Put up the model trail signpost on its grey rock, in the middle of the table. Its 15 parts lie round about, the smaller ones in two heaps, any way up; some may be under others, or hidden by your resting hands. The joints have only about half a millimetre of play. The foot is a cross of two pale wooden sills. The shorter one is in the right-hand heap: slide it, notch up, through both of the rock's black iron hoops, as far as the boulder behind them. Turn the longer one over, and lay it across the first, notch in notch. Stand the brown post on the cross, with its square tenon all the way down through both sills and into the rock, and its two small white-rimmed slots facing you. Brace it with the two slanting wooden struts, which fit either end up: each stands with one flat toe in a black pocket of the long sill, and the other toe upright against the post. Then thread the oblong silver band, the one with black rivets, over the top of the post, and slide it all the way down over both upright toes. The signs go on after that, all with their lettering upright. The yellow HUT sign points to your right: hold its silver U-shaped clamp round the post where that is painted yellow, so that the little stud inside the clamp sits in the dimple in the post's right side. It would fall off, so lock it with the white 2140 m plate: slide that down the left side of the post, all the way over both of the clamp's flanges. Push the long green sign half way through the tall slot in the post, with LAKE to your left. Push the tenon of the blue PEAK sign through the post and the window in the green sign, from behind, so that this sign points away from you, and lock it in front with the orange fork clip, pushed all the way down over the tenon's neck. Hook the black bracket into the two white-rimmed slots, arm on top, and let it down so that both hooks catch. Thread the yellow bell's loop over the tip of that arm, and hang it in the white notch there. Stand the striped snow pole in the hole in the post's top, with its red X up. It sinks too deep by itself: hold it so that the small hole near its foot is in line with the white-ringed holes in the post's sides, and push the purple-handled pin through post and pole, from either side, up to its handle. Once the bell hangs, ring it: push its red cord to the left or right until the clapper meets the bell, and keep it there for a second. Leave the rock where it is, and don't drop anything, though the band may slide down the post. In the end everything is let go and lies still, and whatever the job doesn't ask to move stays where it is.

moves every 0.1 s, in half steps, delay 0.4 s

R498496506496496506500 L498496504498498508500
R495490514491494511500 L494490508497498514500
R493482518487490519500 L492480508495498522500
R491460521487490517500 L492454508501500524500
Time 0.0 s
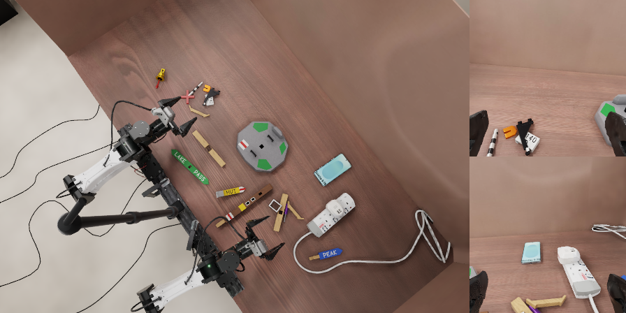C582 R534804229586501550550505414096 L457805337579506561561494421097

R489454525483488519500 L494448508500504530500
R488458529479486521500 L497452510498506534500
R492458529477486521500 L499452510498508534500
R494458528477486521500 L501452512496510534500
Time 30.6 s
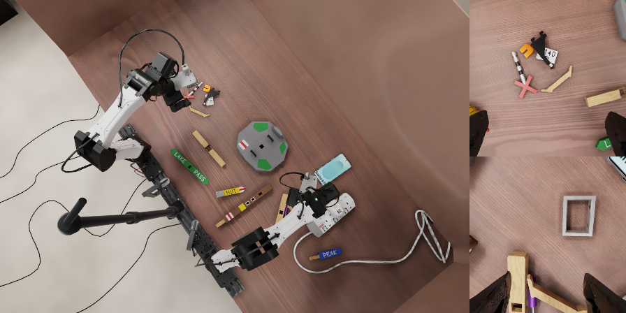C582 R558838257496598517597508477054 L453802350537591517543499410097

R469488444474502493500
R473492449475502491500
R471494450478502493500
R469494448478502495500
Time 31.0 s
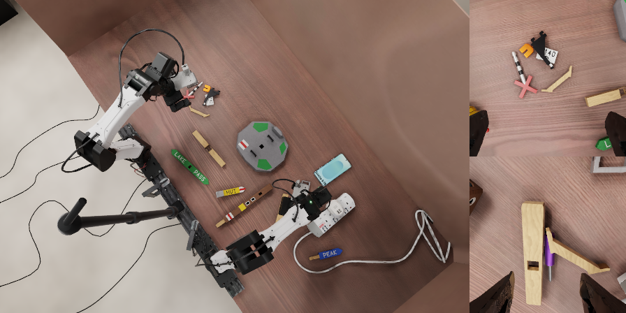C582 R550838246492600499597508475051 L453802350537591517543499410097

R473492453480502495500
R480492463484502493500
R484496469486502493500
R486498471488502493500
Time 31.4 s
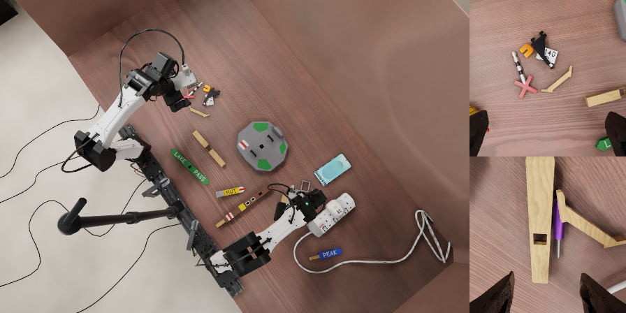C582 R545838239491599488597506475051 L453802350537591517543499410097

R486500473490502493500
R489500475492502492500
R491500474492504492500
R493500474492504492500
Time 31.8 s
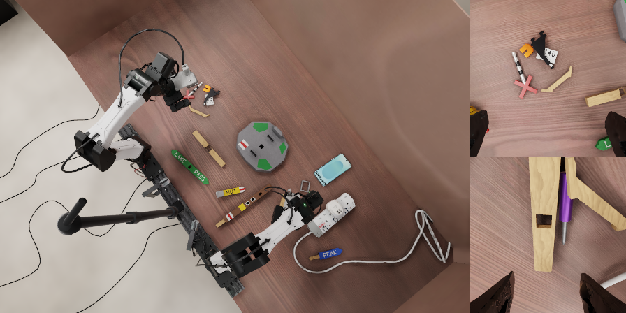C582 R543839234490598481597505475051 L453802350537591517543499410097

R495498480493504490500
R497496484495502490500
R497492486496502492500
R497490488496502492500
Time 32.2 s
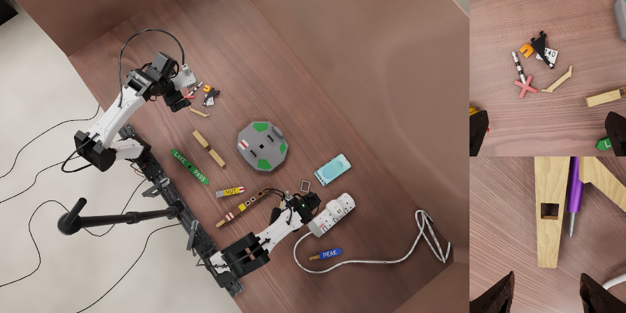C582 R541840232489597478597505475051 L453802350537591517543499410097

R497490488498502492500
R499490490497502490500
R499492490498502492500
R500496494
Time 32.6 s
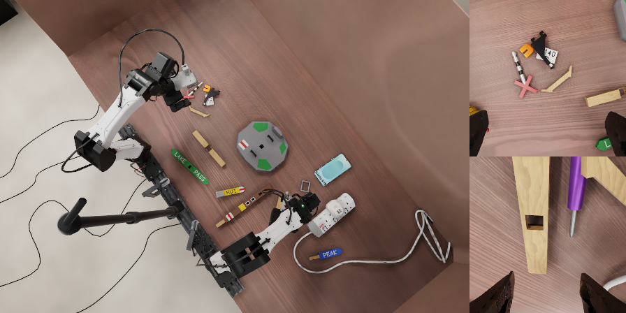C582 R541841231490597477597504475051 L453802350537591517543499410097

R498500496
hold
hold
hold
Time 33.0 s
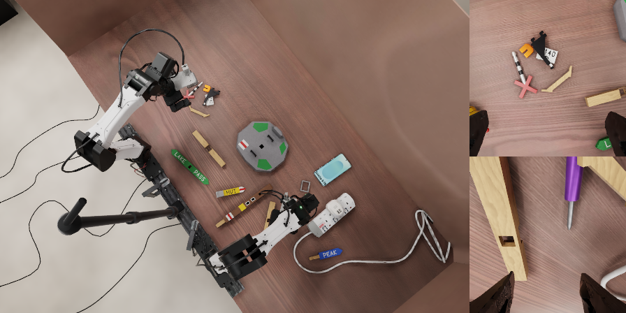C582 R541840230493597476597501474051 L453802350537591517543499410097

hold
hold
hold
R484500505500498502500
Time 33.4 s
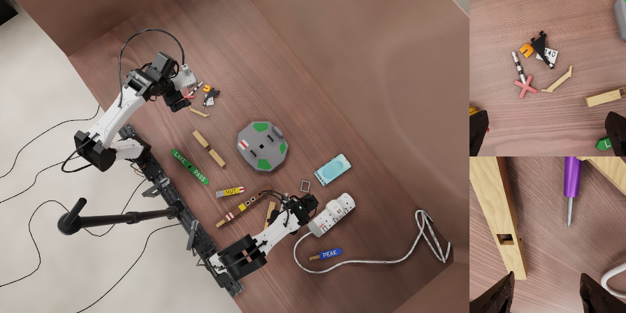C582 R541840229493597475596500473051 L453802350537591517543499410097

R472500510502496500500
R465500514
R469500514502496500500
R474502509
R478502505
R478502505
R478502505502498502500
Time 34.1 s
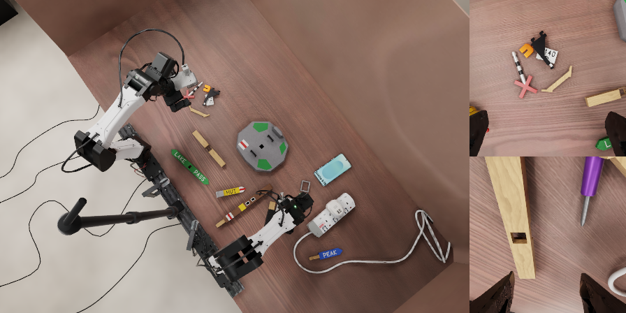C582 R537840230494597475597499475051 L453802350537591517543499410097

R478502505
R480502505
R486502507
R492502506
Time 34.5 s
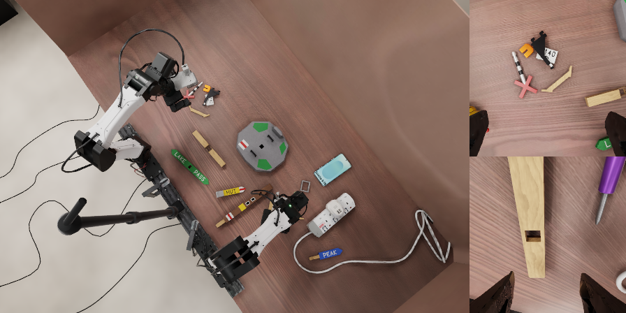C582 R534840230495597475597499476051 L453802350537591517543499410097

R494502506
R494502506
R494502506
R494502506
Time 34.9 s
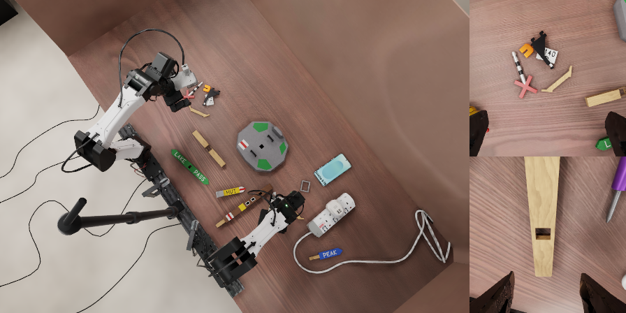C582 R532840230495597474597499477051 L453802350537591517543499410097

R496502506
R496502504
hold
hold
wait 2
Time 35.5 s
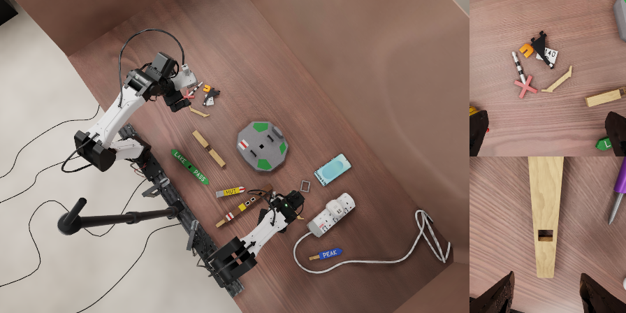C582 R531840231494597475597500477051 L453802350537591517543499410097

hold
R502518492498502502500
R501532486496504504500
R499534480494504506500
R497534482494502506500
R499534484494502504500
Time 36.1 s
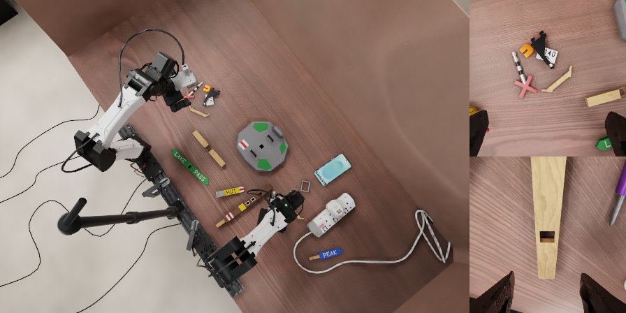C582 R531840231494597476597500477051 L453802350537591517543499410097

R501526488496500502500
R501522490498498500500
R501520490
R499522488
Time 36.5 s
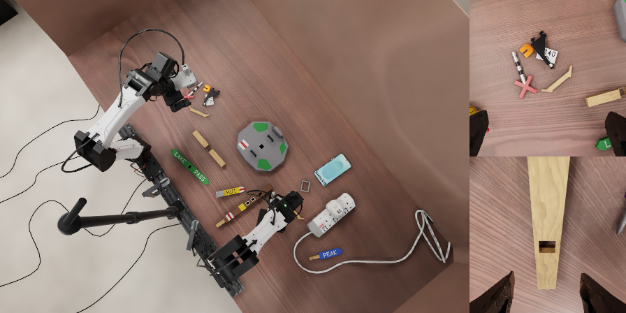C582 R531844231495597476597500477051 L453802350537591517543499410097

R499518488
R499518488
R501520486496500504500
R501520486496500504500
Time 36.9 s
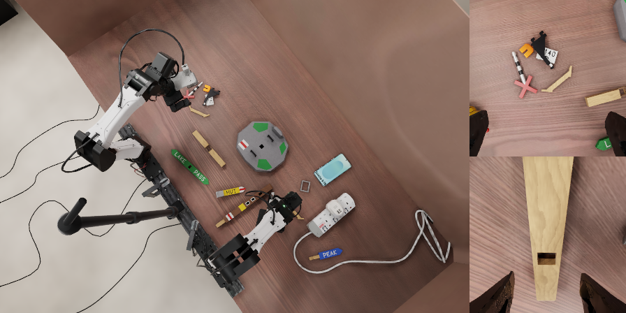C582 R531847231496597477597499477051 L453802350537591517543499410097

R499522486494500504500
R499518486494500504500
R499514486494500504500
R501510486494500504500
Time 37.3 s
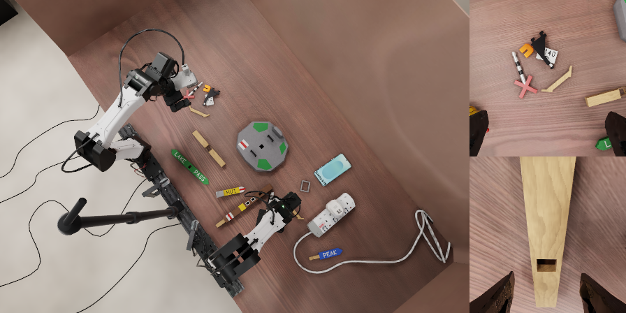C582 R531848231497597478597498477051 L453802350537591517543499410097

R501510488496500504500
R501510488496500504500
R501510488494500504500
R501508488
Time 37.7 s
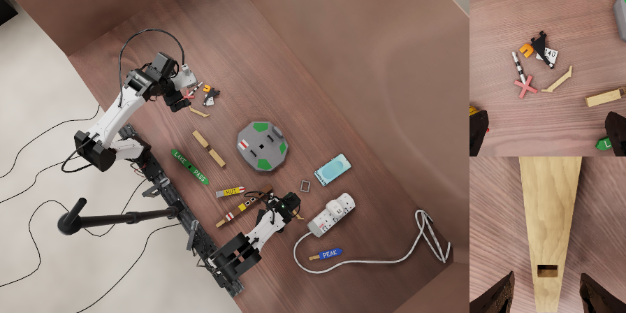C582 R531850230496597477597498477051 L453802350537591517543499410097

R502504492
R504500496
hold
hold
hold
